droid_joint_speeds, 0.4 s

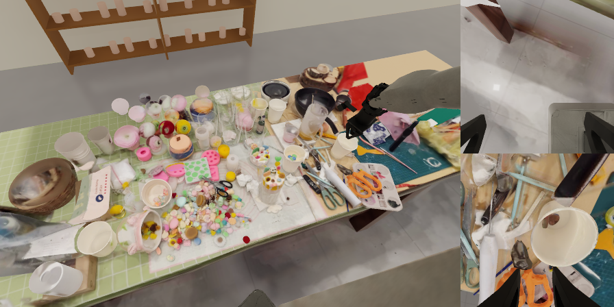R joints -15 -95 62 76 -83 -38 20, 319 -780 175, 8 -1 -100, -7 -100 0, 29. L joints -27 50 -21 -108 65 30 -32, 327 330 21, 43 0 -90, 0 -100 0, 89. Torso joints -66. Base. Head -40 54. Camera 182 5 861, 44 -40 -80, -65 -76 2

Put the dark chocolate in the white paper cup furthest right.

[-0.06, -0.12, -0.01, 0.42, -0.28, -0.01, -0.39, 0.67, 0.00, 0.00, 0.00, 0.00, 0.00, 0.00, 0.00, 0.01, 0.000, 0.000, 0.000, 0.000, 0.00, 0.00]
